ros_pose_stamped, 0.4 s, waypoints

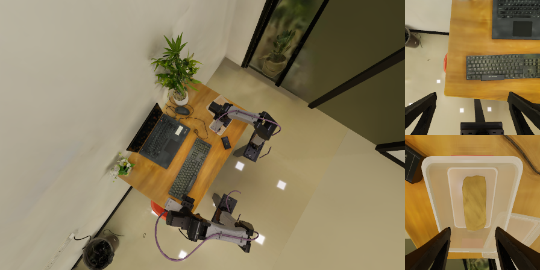R 281 -281 81, -1 -1 -100, 99 -15 -1, 55. L 274 290 311, 45 -1 -89, -1 -100 0, 90. Camera 259 74 1307, 8 -17 -98, -89 -46 1
right_pose: {position: {x: 0.2813, y: -0.2814, z: 0.0815}, orientation: {x: 0.758, y: 0.653, z: -0.007, w: 0.001}}
right_gripper: {position: 0.0547}
left_pose: {position: {x: 0.2743, y: 0.2902, z: 0.3106}, orientation: {x: 0.973, y: -0.005, z: 0.231, w: 0.002}}
left_gripper: {position: 0.0896}

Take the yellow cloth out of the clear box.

right_pose: {position: {x: 0.2838, y: -0.2871, z: 0.0159}, orientation: {x: 0.753, y: 0.658, z: -0.005, w: -0.008}}
right_gripper: {position: 0.0550}
